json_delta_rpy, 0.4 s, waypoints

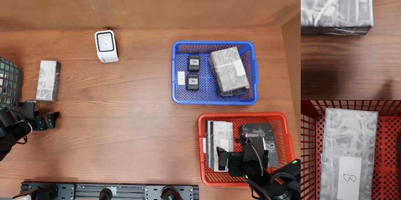R 204 -463 146, 37 2 -93, 3 -100 -1, 97. L 331 304 29, 49 -4 -87, -3 -100 3, 97. Camera 305 -196 699, 13 4 -99, 1 -100 -4

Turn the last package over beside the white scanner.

{"right": {"position": {"x": 0.2, "y": 0.2, "z": 0.0}, "grip": 1.00}, "left": {"position": {"x": 63.5, "y": 9.9, "z": 56.2}, "rotation": {"roll": 1.2, "pitch": -4.5, "yaw": -0.1}, "grip": 1.00}}
